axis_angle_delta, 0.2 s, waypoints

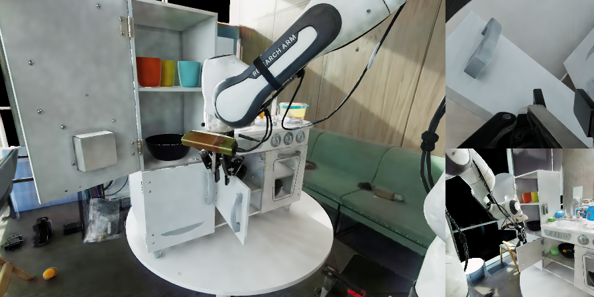R 513 68 347, 10 -17 -98, 93 37 3, 30. Camera 55 485 629, 71 -64 -29, -67 -75 3

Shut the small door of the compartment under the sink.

position: -1.5 -4.5 -0.7; rotation: -0.21 0.04 0.98 7.4; gripper: 3.0
